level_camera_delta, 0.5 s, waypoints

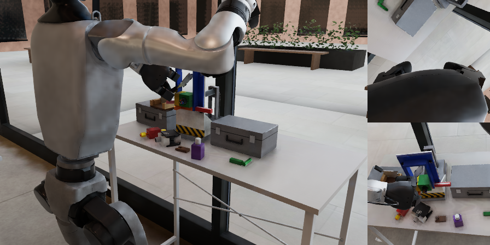R 162 -15 828, 33 80 51, -17 -48 86, 52, tips -27 55 130, -29 117 127, -56 47 56. L -44 213 995, 47 61 64, 43 47 -77, 15, tips 10 67 124, 7 86 128, 44 34 51. Camera 381, 0 30 95, 100 0 0

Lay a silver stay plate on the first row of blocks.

R500500500500500500506t500500500i500499500 L497498506513500517485i500500500
